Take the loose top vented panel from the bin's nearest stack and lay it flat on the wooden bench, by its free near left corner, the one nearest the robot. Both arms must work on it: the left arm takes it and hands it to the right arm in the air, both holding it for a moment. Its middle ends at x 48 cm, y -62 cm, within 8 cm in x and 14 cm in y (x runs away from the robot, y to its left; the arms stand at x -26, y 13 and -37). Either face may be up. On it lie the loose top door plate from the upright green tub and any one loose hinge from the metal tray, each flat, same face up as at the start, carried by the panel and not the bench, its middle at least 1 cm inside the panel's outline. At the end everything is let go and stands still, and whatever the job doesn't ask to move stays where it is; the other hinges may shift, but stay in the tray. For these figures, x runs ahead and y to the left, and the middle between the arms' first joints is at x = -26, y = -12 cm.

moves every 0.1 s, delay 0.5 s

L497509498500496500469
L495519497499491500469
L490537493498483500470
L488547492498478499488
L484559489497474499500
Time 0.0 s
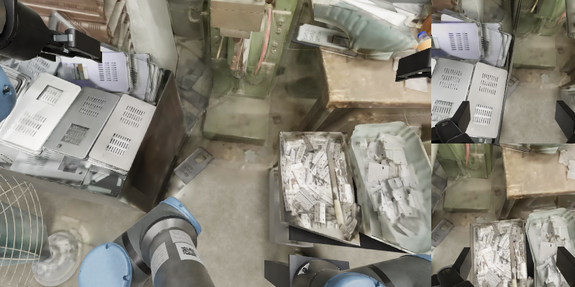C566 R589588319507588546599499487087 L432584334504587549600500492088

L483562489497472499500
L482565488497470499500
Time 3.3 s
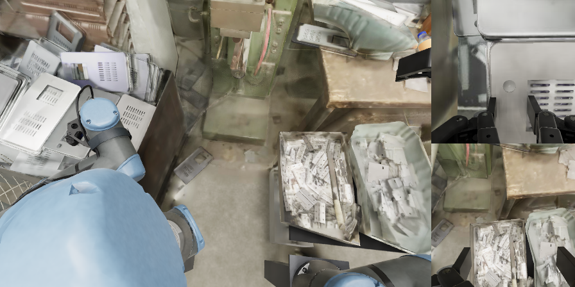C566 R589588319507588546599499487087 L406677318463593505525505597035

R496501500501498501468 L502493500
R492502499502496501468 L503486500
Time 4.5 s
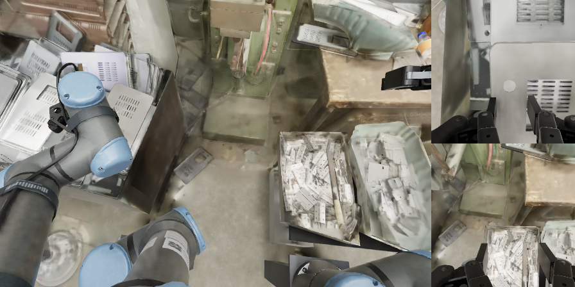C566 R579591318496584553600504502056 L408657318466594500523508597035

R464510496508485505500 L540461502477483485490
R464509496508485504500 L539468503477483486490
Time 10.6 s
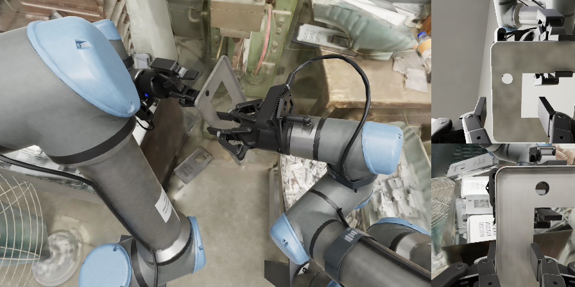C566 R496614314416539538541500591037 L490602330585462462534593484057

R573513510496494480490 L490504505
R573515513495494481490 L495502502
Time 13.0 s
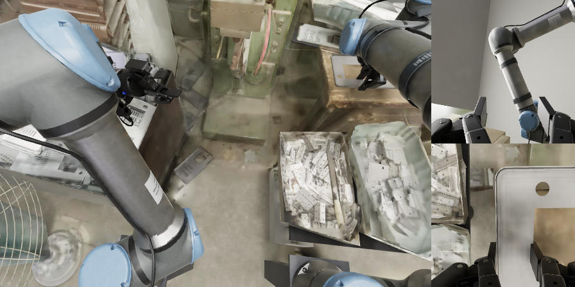C566 R617670380498600501506499600037 L472610338585462462534593485057

hold
hold
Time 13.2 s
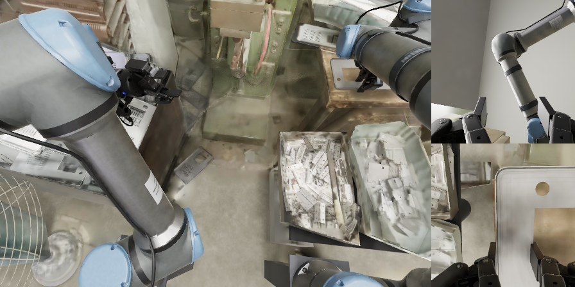C566 R620679383500600501505499600037 L472610338585462462534593485057

R500502499
R500502499
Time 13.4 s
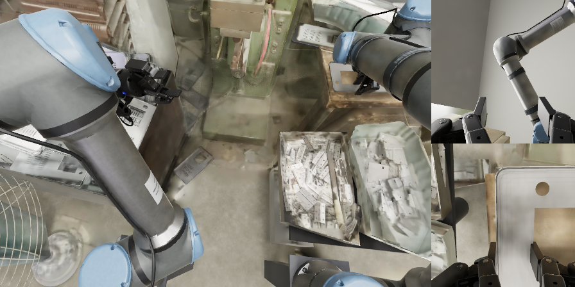C566 R621684384500600501505499600037 L472610338585462462534593485057

hold
hold
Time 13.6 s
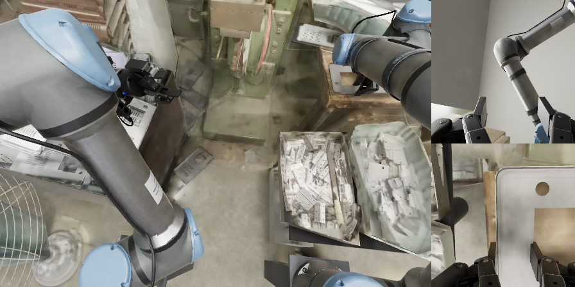C566 R622685384500600501505499600037 L472610338585462462534593485057

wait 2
R500506499
R500512499499499500490
R500513499
R500510500
R500506501
R500506501
R500504500500500500515
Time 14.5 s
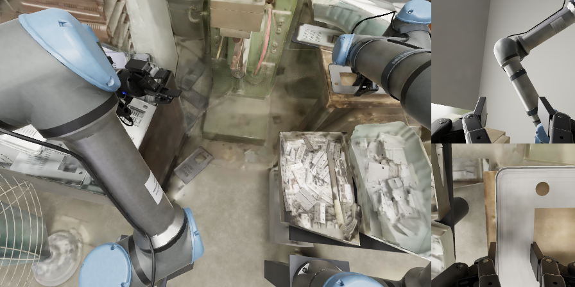C566 R622686384500600500505500600037 L472610338585462462534593485057

R500501500500500500515
R500500500500500500515
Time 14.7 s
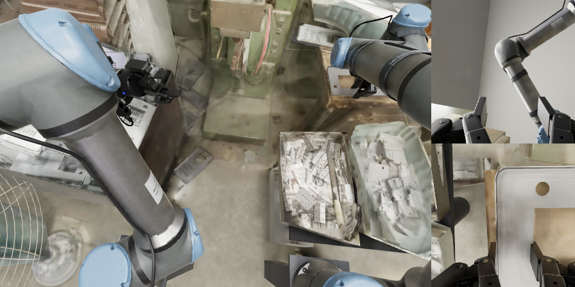C566 R622688384500600500504500600037 L472610338585462462534593485057

R500500501500500500512
hold
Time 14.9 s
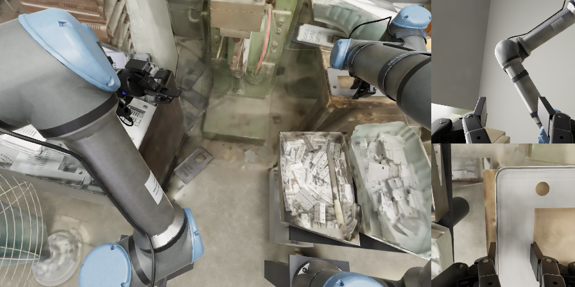C566 R622689384500600500504500600037 L472610338585462462534593485057

hold
hold
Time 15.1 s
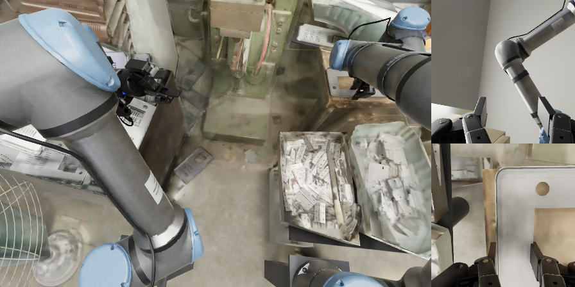C566 R622690384500600500504500600038 L472610338585462462534593485057

hold
R500489500
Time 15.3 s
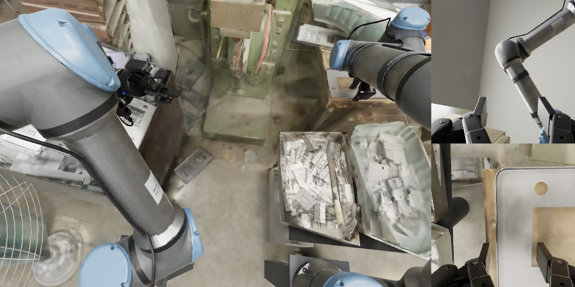C566 R622690384500600500504500600051 L472610338585462462534593485057

R500478500
R503466488500501500533
R505463477500503500533
R511478453500505500532
R514494440501506500520
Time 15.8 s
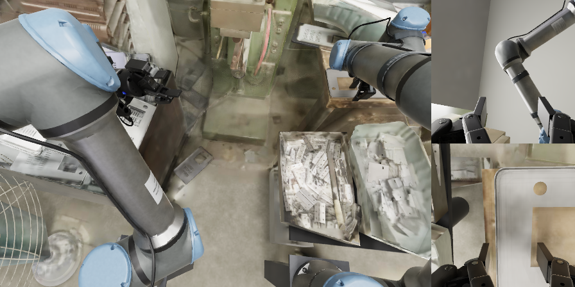C566 R622690384500600499504501600052 L472610338585462462534593485057

R517506429501507500508
R517505430501507500500
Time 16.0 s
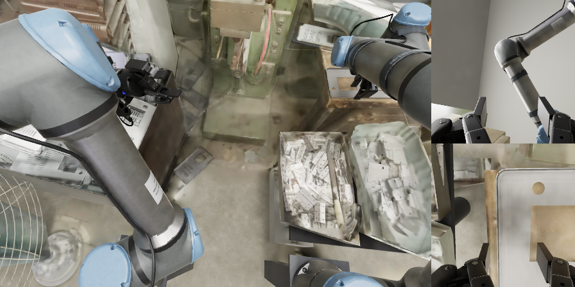C566 R622686384500600499505501600052 L472610338585462462534593485057

R516505429500507500500
R516505429500507500500
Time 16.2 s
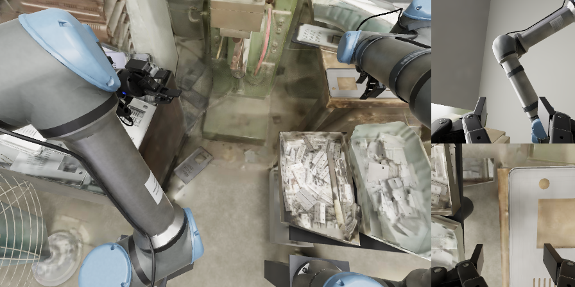C566 R623680379500600499506501600071 L472610338585462462534593485057

R516505429500507500500
R517506430501507500500
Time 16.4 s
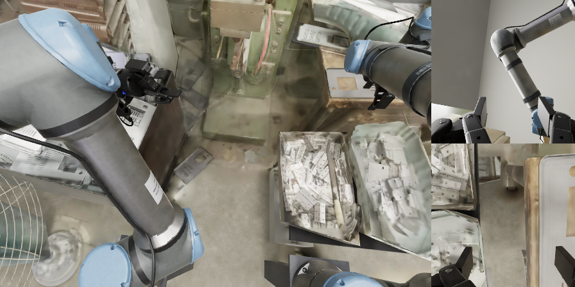C566 R626680367500600499510501599085 L472610338585462462534593485057

R515515438501506500500
R513524447501505500500
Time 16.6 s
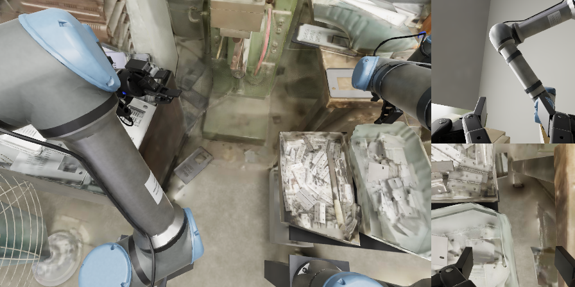C566 R629681354500600499515501599085 L472610338585462462534593485057

R508537464
R506544474
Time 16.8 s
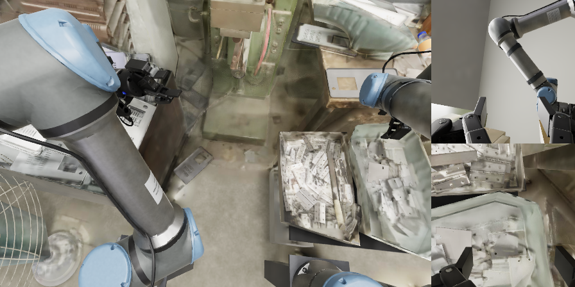C566 R632682341500600499519501598085 L472610338585462462534593485057

R503540485
R502530489
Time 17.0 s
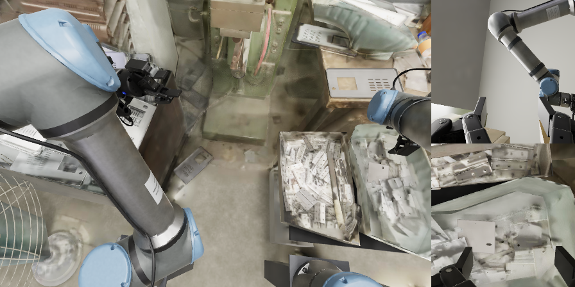C566 R635684328500600499523501597085 L472610338585462462534593485057

R500515495
R500506498
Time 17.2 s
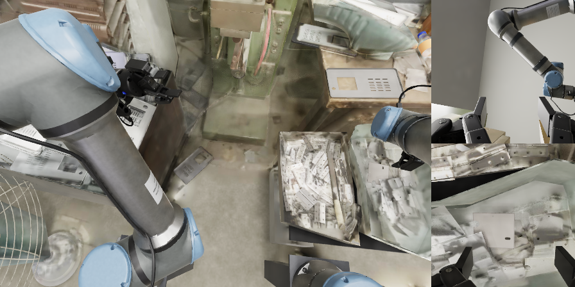C566 R637689319500600500526500597085 L472610338585462462534593485057

hold
hold
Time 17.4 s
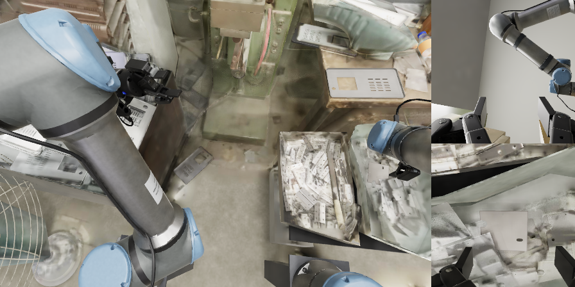C566 R638697315500600500527500596085 L472610338585462462534593485057

R500501500500507500491
R500502500501514501491
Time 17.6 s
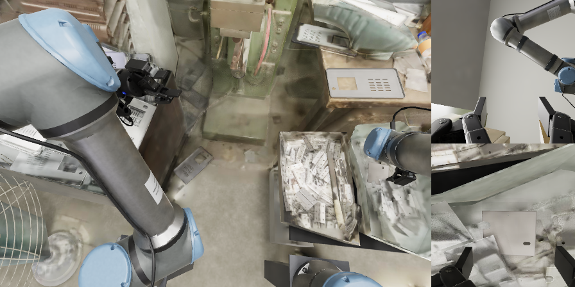C566 R638701314500600500527500596085 L472610338585462462534593485057

R500504500502524501491
R500505500503530501500
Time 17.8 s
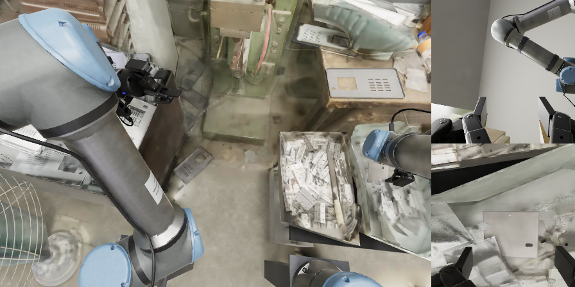C566 R638702313500600500527500596085 L472610338585462462534593485057

R499506499502534501500
R499505499503534502500
R499505499503534502500
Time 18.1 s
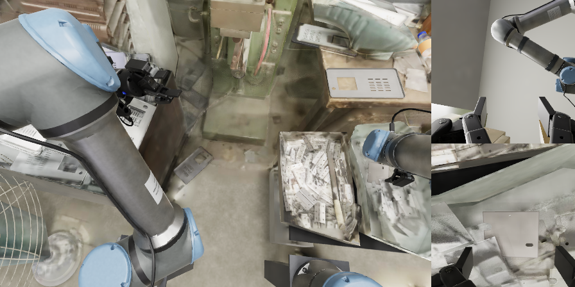C566 R638702313500600500531500595080 L472610338585462462534593485057

R500505499503534501500
R500506499502535501500
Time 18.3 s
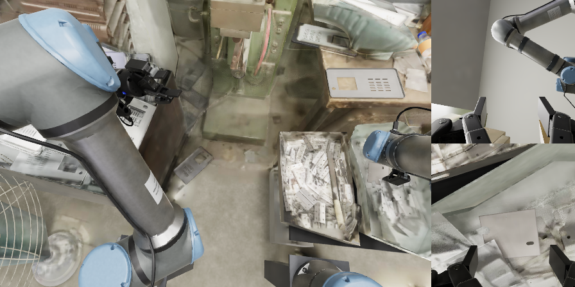C566 R638703313499600502545499589076 L472610338585462462534593485057

R500506499502535501500
R499506499502535502500
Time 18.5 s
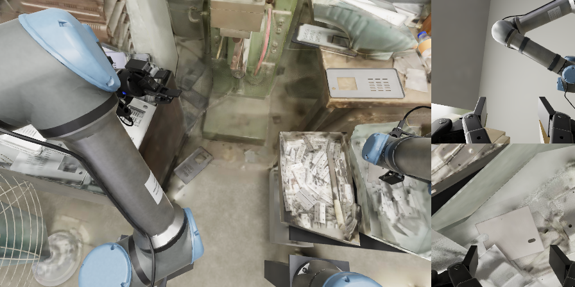C566 R638704313499600503563498577076 L472610338585462462534593485057

R500505499503534501500
R500506499503534501500
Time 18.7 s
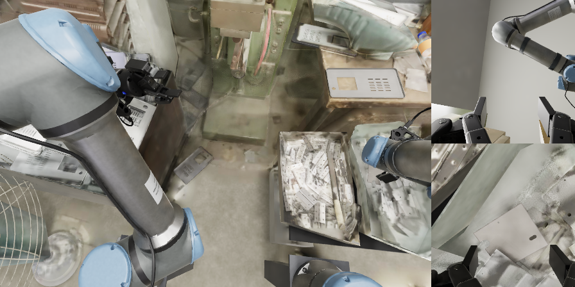C566 R638705313499600506578498562076 L472610338585462462534593485057

R500506499503534501500
R499510500502529501500
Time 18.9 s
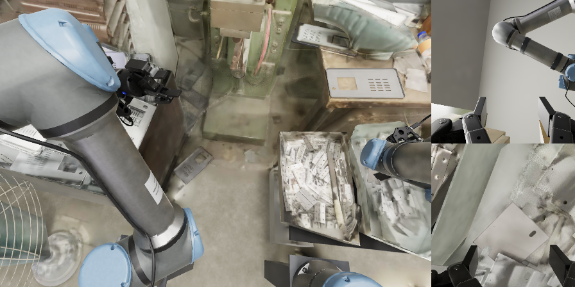C566 R638706313500600507590497543076 L472610338585462462534593485057

R499512501502525501500
R500514501501514501500
